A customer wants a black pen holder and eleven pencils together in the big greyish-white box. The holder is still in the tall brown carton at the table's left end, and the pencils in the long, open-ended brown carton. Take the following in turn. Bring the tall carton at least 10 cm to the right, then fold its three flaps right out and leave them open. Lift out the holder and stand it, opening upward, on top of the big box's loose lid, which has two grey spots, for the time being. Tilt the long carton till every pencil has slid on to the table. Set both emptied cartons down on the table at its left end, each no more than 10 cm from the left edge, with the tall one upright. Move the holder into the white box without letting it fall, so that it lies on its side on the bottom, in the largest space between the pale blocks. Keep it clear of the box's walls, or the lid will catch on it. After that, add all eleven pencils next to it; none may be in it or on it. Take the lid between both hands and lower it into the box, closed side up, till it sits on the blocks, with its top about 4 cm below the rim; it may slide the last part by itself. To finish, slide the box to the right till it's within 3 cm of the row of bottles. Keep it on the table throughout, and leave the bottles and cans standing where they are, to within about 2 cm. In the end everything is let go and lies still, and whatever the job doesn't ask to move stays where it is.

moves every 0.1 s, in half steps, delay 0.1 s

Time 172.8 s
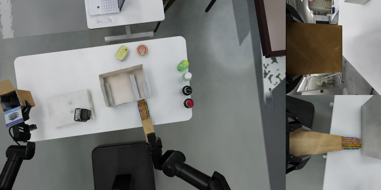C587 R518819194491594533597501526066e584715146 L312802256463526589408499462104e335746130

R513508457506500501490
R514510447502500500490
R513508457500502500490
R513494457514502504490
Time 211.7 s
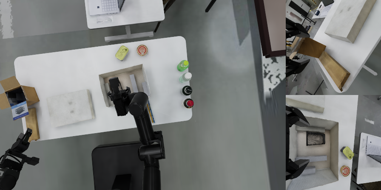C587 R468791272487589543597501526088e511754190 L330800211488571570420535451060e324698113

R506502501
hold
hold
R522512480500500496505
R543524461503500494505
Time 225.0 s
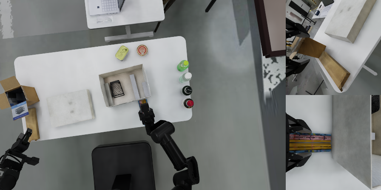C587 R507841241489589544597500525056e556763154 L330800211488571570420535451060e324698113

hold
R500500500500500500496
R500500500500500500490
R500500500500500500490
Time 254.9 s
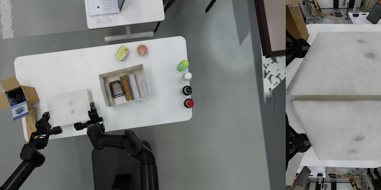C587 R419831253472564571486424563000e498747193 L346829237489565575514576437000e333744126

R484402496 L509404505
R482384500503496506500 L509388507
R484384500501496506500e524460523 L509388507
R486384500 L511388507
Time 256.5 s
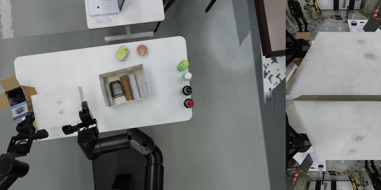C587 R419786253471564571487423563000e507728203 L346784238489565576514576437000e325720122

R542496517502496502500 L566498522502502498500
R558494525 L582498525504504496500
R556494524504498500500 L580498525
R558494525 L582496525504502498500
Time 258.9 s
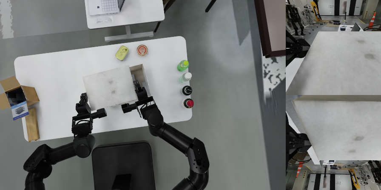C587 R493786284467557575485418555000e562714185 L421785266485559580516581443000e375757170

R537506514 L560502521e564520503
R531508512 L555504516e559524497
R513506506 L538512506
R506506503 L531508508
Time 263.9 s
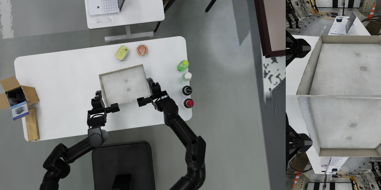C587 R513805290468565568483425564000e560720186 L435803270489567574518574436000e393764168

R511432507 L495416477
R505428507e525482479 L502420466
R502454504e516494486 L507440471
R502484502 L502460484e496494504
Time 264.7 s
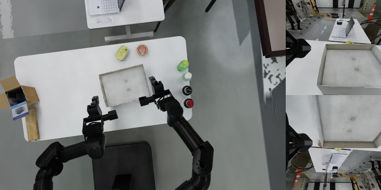C587 R515793291468565569483425564000e565716182 L436784261489566574518575436000e387759172

L497486494e506516487
L497486494e508522481
L495498491
L496498498
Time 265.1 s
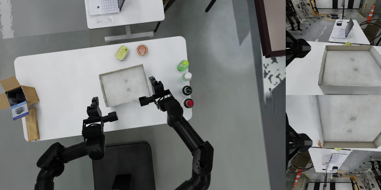C587 R515793291468565569483425564000e565716182 L436781259489566574517575436000e388760171

L496498500
L496500502
L496500502
L496500502
L496500502
L496500502
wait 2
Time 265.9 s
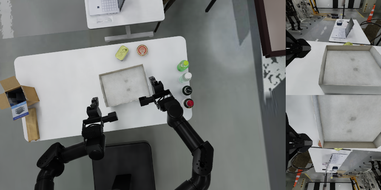C587 R515793291468565569483425564000e564717183 L436781259489566574517575436000e388761171

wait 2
R476516501495508491500
R451534503492516483500
R428530500494510485500
R430536498491510487500
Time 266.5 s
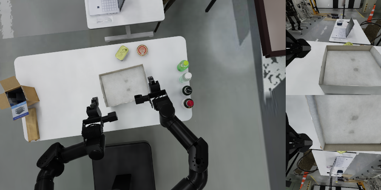C587 R511797291479570569483428568000e560717187 L436781259489566574517575436000e388760171

R438546499492514485500
R446532500495506489500
R466536498
R494548501
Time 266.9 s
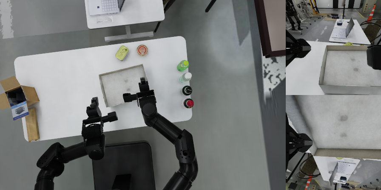C587 R502805291490574567482433572000e550721194 L436781259489566574517575436000e388760171

R504552500
R508542501
R522520504
R527508507
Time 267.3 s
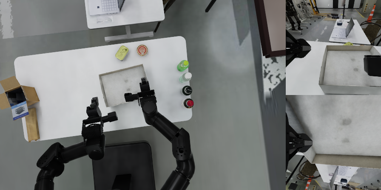C587 R504813292490574566481433572000e548725194 L436781259489566574517575436000e388760171

R551498508500504500500
R576498507500508498500
R562498505500506498500e524506483
R560498503500506498500e524506481
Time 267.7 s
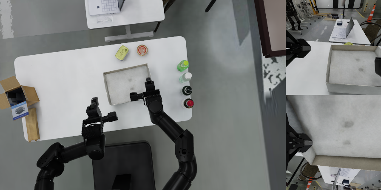C587 R513813293491574566482433572000e551725192 L436781259489566574517575436000e388760171

R564502499500508500500
R566502500500508500500
R568498502500506500500
R572498502500506500500
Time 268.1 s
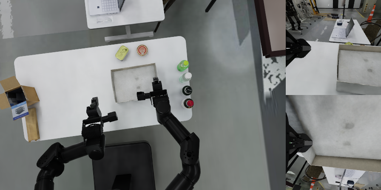C587 R523814293493574566485433573000e555725189 L436781259489566574517575436000e388760171

R568498502500508498500
R568500502500508498500
R570500500500506500500
R568500500500508498500
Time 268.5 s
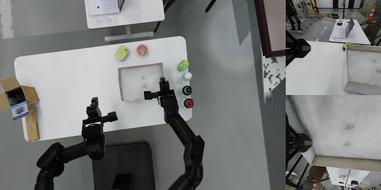C587 R535813293494574567487433573000e558724186 L436781259489566574517575436000e388760171

R570500500500508498500
R568500500500506500500
R564500501500508498500
R552500502
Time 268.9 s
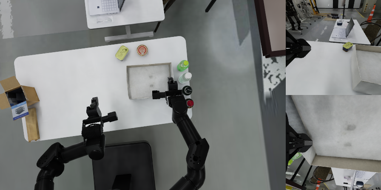C587 R548813293497574567490433574000e561724184 L436781259489566574517575436000e388760171

R540500503e505510493
R550500504e505512493
R554502502
R534502502
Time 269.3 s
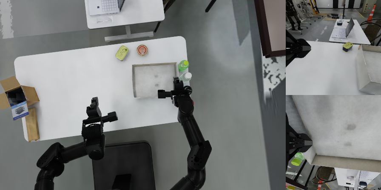C587 R556813294498574567490433574000e562726183 L436781259489566574517575436000e388760171

R516500502
R492494499
R478488498
R474448499
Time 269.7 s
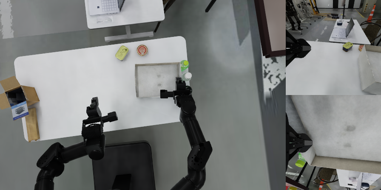C587 R558813293500575566491434574000e563725182 L436781259489566574517575436000e388760171

R480414498
R486398478
R485400456
R483404434
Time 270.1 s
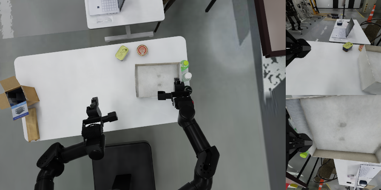C587 R553799289500575566490434575000e569718177 L436781259489566574517575436000e388760171

R484406426
R493440455
R499472490
R502492502
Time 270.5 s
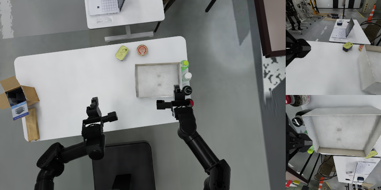C587 R551786278499575566490434574000e577712165 L436781259489566574517575436000e388760171

R498494502
R498494502
R498494504
R500496502
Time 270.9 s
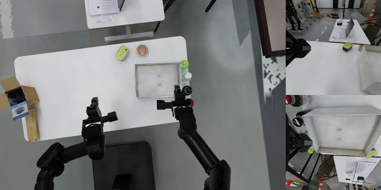C587 R551786278499575567491434574000e578712165 L436781259489566574517575436000e388760171

hold
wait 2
R500500502500500500540 L500500500500500500540
R500500500500500500540 L500500500500500500540
R500500500500500500540 L500500500500500500540
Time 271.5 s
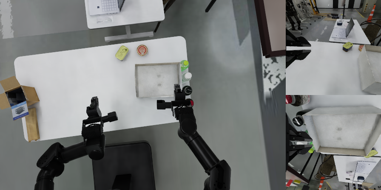C587 R551786278499574567491434574019e578712165 L436781259489566574517575436018e388760171

R498500500500498500540 L500500500500500500540
R500500500500500500540 L500500500500500500540
R502500500500500500540 L500500500500500500540
R500500500500500502537 L500500500500500500538
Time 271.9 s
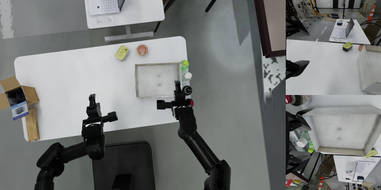C587 R551785278499574567490433574076e578712165 L436781259489566574517575436074e388760171

R500500500500500502524 L500500500500500500525
R502500500500500500511 L500500500500500500512
hold
hold
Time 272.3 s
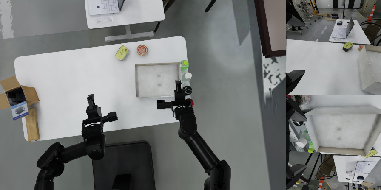C587 R551785278499574567491433574106e578712165 L436781259489566574517575436106e388760171

hold
hold
hold
hold
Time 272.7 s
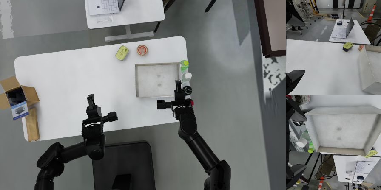C587 R551785278499574567491433574106e578712165 L436781259489566574517575436106e388760171

hold
hold
hold
hold
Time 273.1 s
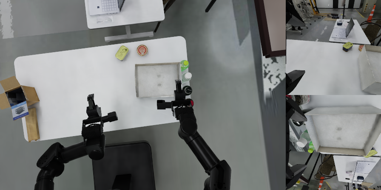C587 R551785278499574567491433574106e578712165 L436781259489566574517575436106e388760171

hold
hold
hold
hold
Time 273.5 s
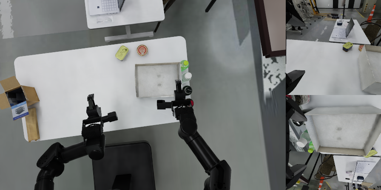C587 R551785278499574567491433574106e578712165 L436781259489566574517575436106e388760171

done
